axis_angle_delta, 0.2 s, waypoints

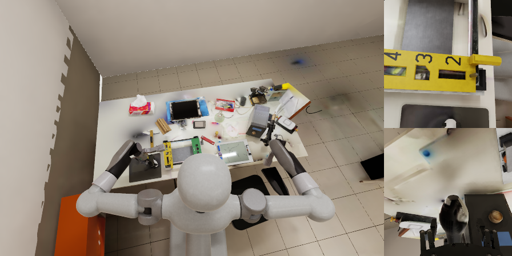R 446 -487 122, 49 -14 -86, 30 95 2, 67. L 312 299 56, -4 -35 -93, -96 -23 13, 16. Camera -80 33 1331, 46 1 -89, 0 -100 -1

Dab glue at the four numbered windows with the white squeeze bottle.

right position: -0.4 3.0 3.4; rotation: 0.84 0.41 -0.35 11.1; gripper: 5.5
left position: 0.2 -0.2 3.4; rotation: 0.08 -0.99 -0.13 0.4; gripper: 0.8
